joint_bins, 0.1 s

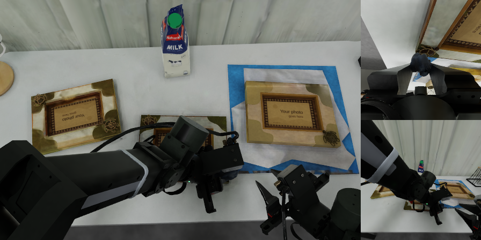R joints -2 112 12 66 -34 -21, 313 -175 89, 70 53 -47, -61 80 -1, 42. L joints -36 128 68 0 23 36, 331 -79 54, 11 -62 -78, 98 21 -2, 27. Camera 152 -5 702, 44 3 -90, 3 -100 -2

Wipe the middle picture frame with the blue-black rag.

128 128 128 128 128 128 128 128 128 128 128 128 128 0
